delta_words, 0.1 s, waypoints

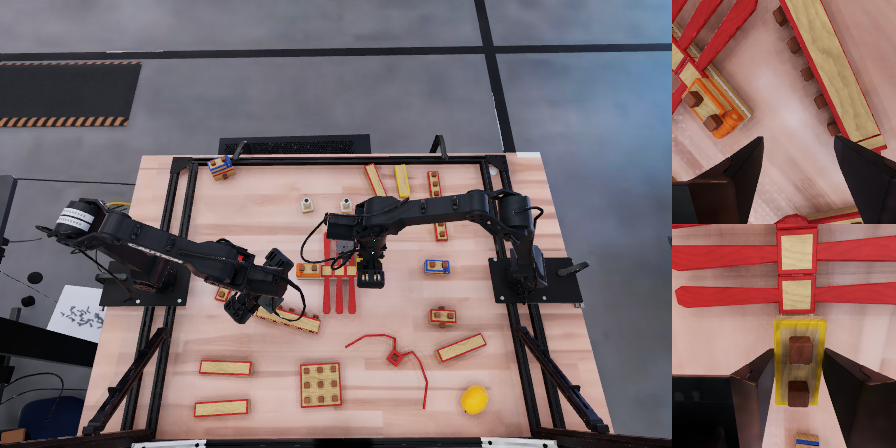R 81 947 327, -2 100 -9, 3 10 100, 31. L -156 934 256, 27 96 9, -65 25 -72, 50. Camera 1024, 0 91 42, 100 0 0

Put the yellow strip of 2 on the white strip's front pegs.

R right 4 down 6 near 2 tipaway 3 ccw 1 tipright 1 close 31 L left 11 down 2 near 4 tipnear 3 ccw 3 tipright 1 close 1
